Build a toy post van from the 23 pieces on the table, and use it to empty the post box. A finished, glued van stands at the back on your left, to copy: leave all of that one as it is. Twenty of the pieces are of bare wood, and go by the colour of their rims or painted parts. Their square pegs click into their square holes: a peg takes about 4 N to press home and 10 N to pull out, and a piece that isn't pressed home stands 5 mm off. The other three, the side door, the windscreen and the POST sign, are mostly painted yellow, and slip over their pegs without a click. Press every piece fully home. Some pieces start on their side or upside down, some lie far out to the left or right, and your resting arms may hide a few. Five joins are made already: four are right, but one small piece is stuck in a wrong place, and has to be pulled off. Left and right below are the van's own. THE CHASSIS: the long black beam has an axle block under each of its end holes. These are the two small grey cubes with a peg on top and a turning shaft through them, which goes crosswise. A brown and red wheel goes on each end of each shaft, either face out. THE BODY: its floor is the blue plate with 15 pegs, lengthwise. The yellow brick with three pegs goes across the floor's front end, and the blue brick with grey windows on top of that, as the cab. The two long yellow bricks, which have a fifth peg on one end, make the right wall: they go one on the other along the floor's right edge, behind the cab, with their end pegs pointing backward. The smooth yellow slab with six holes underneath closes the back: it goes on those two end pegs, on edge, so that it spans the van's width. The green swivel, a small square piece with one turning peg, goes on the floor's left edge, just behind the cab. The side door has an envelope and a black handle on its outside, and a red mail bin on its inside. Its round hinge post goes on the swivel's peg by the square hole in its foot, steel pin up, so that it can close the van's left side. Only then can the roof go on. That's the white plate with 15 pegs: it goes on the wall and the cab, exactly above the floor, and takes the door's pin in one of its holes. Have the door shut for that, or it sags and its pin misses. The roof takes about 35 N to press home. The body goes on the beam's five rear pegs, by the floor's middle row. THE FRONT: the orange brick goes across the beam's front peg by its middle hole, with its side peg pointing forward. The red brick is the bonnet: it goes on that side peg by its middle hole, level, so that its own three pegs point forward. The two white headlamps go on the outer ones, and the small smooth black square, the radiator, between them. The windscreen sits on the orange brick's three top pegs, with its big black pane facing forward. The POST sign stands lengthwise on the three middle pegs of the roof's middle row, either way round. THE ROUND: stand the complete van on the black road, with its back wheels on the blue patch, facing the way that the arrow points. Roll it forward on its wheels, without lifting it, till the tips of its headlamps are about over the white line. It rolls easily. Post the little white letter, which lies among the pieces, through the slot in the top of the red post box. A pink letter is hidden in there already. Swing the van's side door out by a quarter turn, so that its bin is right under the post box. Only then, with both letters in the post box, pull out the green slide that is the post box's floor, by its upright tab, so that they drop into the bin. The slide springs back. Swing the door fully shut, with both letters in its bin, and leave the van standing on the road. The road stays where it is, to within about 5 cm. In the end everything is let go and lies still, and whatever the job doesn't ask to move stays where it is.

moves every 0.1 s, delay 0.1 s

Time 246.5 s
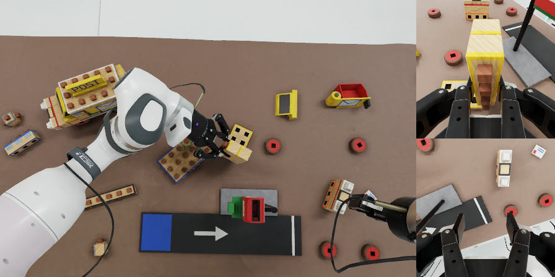C581 R588650234500600500592500460057e611580117 L520694272574555461455496411032e416612202

L510503516500498492490
L510500516501498492490
L510498516501498492490
L509496516501498492490
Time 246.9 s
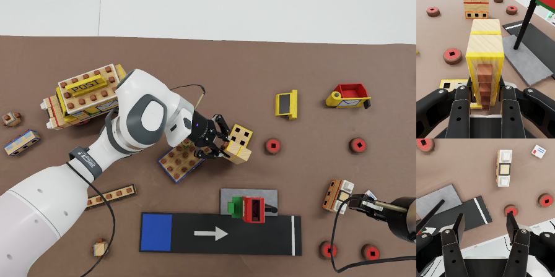C581 R588650234500600500592500460057e611580117 L520696272574555460455496411032e416613203

L509496516500497492490
L509496516500497492490
L508497514500498493490
L505498510499499495490
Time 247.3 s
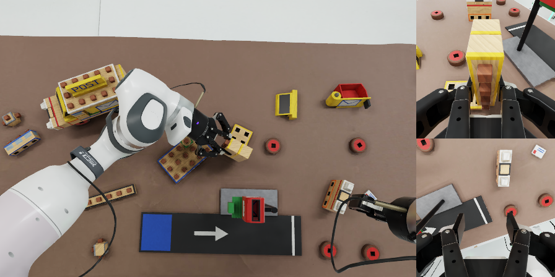C581 R588650234500600500592500460057e611580117 L522696274576553462456499410032e416614203

L502498506499499497490
L500497502
L499497499
L499497497
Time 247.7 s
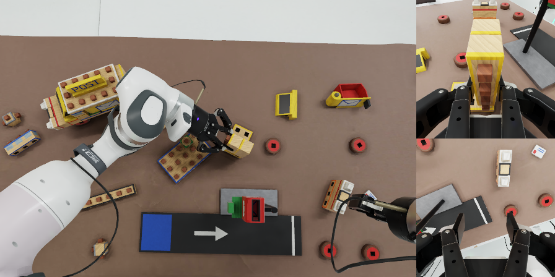C581 R588650234500600500592500460057e611580117 L523696277578550463457500410032e416617205

L499498496
L499499496
L498499496
L498499497
L498499497
L498499497
L498499497
L498500497
L498500498
L498500498
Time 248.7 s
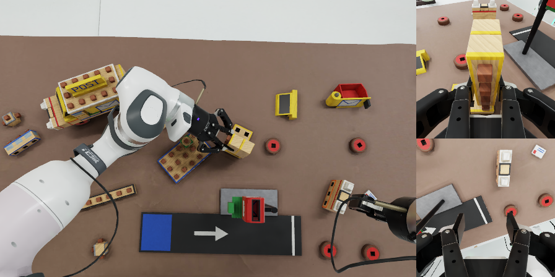C581 R588650234500600500592500460057e611580117 L523695276578549462457500410032e416616205

L498501498
L498501499
L498502500
L498501501
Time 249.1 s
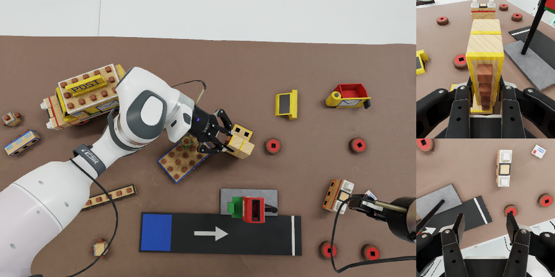C581 R588650234500600500592500460057e611580117 L523695275578550462457500410032e415616205

L499501501
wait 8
L500501501500499500490
L499502501501498499490
L499503502
L499503503501497499490
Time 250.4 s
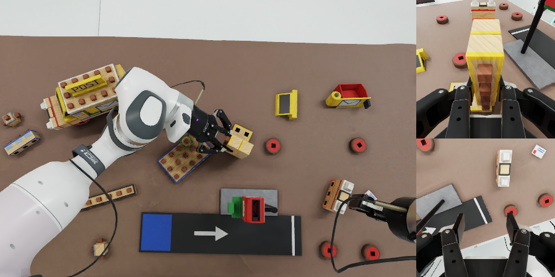C581 R588650234500600500592500460057e611580117 L523695275578550462457499410032e415616205

L499502504501497499490
L500502504
L500501503
L500501503
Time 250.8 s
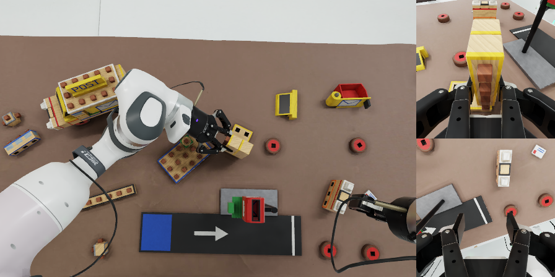C581 R588650234500600500592500460057e611580117 L523696276578550463458499409032e415615205

L500501503
L500501503
L500501503
L500501503
L499501502
L499501501
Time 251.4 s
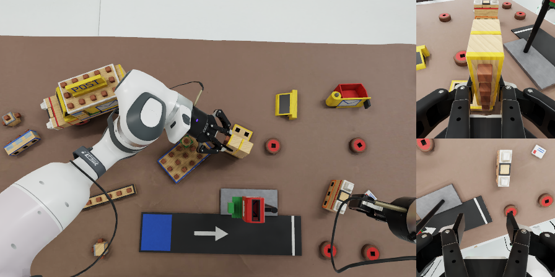C581 R588650234500600500592500460057e611580117 L523697276579550464460499409032e415615205

hold
L499501500
hold
hold
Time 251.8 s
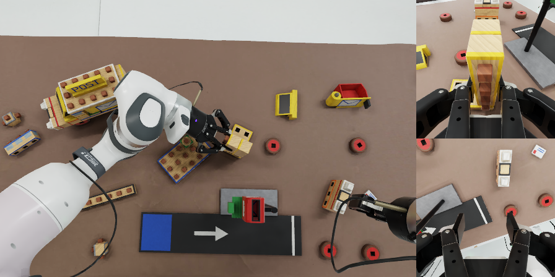C581 R588650234500600500592500460057e611580117 L522697276579550465460500409032e415615205

L501500499
L501501499
hold
hold
L501501500
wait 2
L501501500
L501502500
L501502500
L501503500
L501503501
L501504501
L501505501
L501505501
L501505501
L501505501
L501505501
L501505501
L501505501
L501505501
L500504501
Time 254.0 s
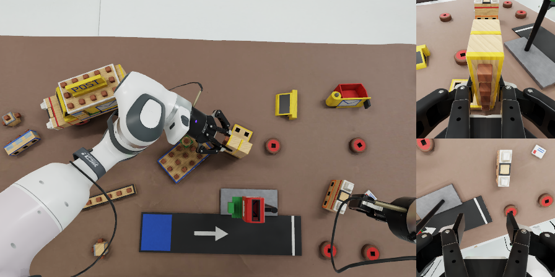C581 R588650234500600500592500460057e611580117 L522698276579550465460501409032e415615205

L500503500
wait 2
L500501500
L500503500
L500505500
L500507500
L500508500
L499510500
L499512500
L499514499500500501490
L499515499
L499516499
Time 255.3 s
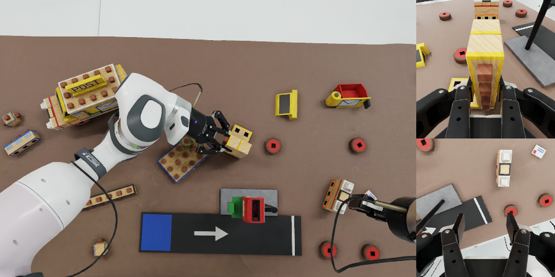C581 R588650234500600500592500460057e611580117 L522699276580549465460500409032e415616205

L499518499
L498519499
L498520499499500502490
L498520499
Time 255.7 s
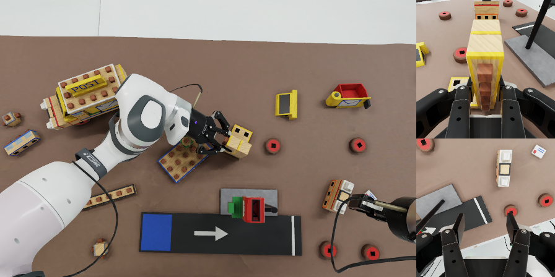C581 R588650234500600500592500460057e611580117 L522700276580549465460501409032e415616205

L498522499
L497524498
L497526498
L497528498499500503490
L497530498499500503490
L497532498499500503490
L496533498499500503490
L496535497499500503490
L496537497499500504490
L496539497499500504490
L496539497499500504490
L496539497499500504490
L496539497499500504490
L496539497499500504490
L496539497499500504490
L496539497499500504490
L496539497499500504490
L496539497499500504490
L497523498499500503490
L497507498
L496487498498499507490
L495467497496498511490
L492452496493496517490
L489439494492495521490
L485443492492495525490
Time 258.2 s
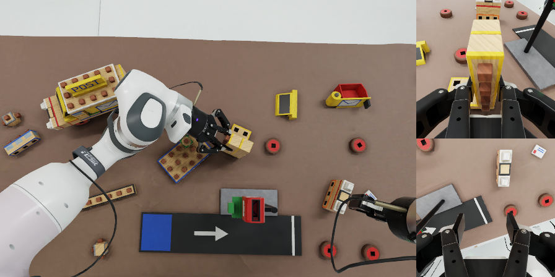C581 R588650234500600500592500460057e611580117 L522693276576554465463492408032e416613203

L482454491492494527490
L480466490492493528490
L479474491492492528490
L478478491492491528490
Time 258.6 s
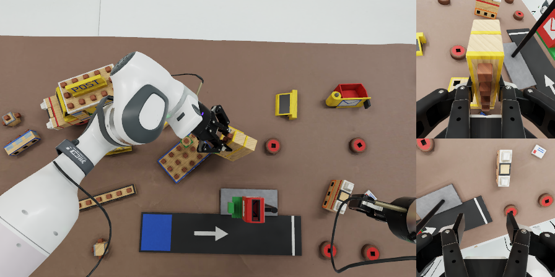C581 R588650234500600500592500460057e611580117 L519682274565566464470478407032e418607198

L477479491493490528490
L475481491494489528490
L474482491494489528490
L473484490495489528490
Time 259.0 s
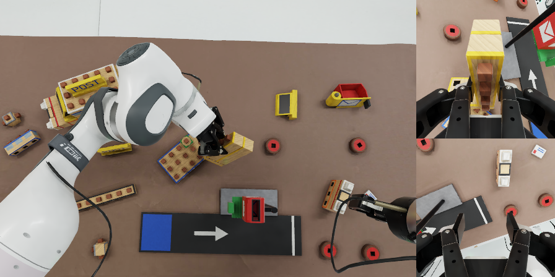C581 R588650234500600500592500460057e611580117 L514679272550578463485465407032e421605195

L472485491496488528490
L472487491497488528490
L472488491498487528490
L471490491499487528490
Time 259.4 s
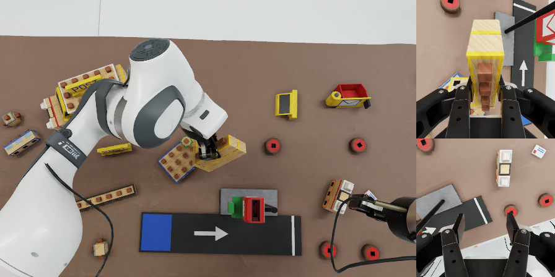C581 R588650234500600500592500460057e611580117 L508678269533586462503459409032e424605193

L471491491500486528490
L471494491501486528490
L471495491501486528490
L472497492502486528490
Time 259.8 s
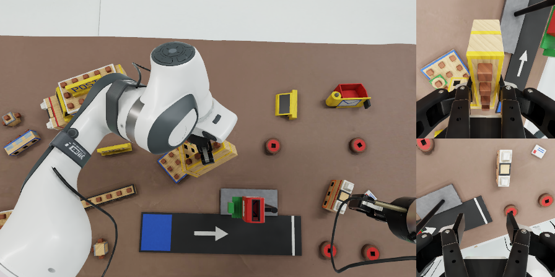C581 R588650234500600500592500460057e611580117 L502680265513592463525461412032e428605192

L473500493503486528490
L475504495504486528490
L477507496505485528490
L479511498505485528490
